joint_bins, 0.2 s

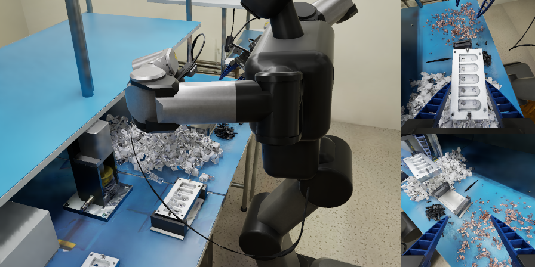R joints 77 -77 -45 -114 24 -37 -5, 259 -414 139, 62 44 -65, 58 -82 -1, 101. L joints -90 39 -73 -93 -73 -53 -55, 327 -133 157, -14 -60 -79, -98 22 1, 79. Camera -49 917 755, 26 -81 -54, -95 -30 0

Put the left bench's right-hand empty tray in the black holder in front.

128 128 128 128 128 128 128 253 122 105 120 141 116 140 106 95
